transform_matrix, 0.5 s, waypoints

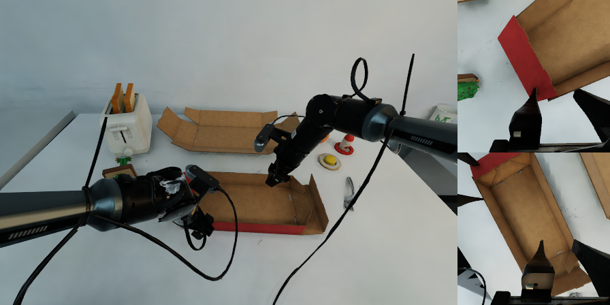R 355 -103 118, 11 26 -96, 87 -49 -3, 53. L 259 118 64, 34 4 -94, -53 -82 -22, 69. Camera 15 32 512, 73 -2 -68, -1 -100 2
right matrix: 0.480 0.870 0.114 0.355 0.830 -0.493 0.261 -0.103 0.283 -0.031 -0.959 0.118; gripper: 0.053
left matrix: 0.778 -0.531 0.335 0.259 -0.574 -0.818 0.039 0.118 0.253 -0.223 -0.941 0.064; gripper: 0.069

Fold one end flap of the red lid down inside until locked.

right matrix: 0.897 0.232 0.376 0.320 0.169 -0.967 0.192 -0.171 0.408 -0.108 -0.907 0.119; gripper: 0.087
left matrix: 0.763 -0.556 0.329 0.255 -0.596 -0.802 0.026 0.112 0.249 -0.216 -0.944 0.059
